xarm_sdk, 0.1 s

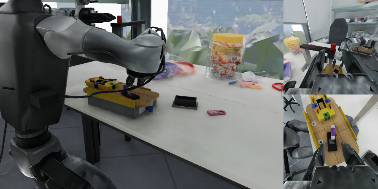R 242 -127 101, 15 62 -77, 97 -25 -2, 37. L 240 -30 302, 38 -93 1, -93 -38 2, 41. Camera -289 -607 359, 71 59 -38, 64 -77 0
right.set_servo_cartesian([242.5, -126.9, 100.6, -178.9, -39.3, 74.8])
right.set_gripper_position(367)
left.set_servo_cartesian([240.3, -29.8, 302.1, 65.5, -88.9, 46.8])
left.set_gripper_position(405)

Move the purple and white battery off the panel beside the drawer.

right.set_servo_cartesian([245.9, -113.9, 92.1, -179.1, -39.1, 74.6])
right.set_gripper_position(314)
left.set_servo_cartesian([240.4, -29.8, 302.2, 60.4, -88.9, 51.9])
left.set_gripper_position(419)
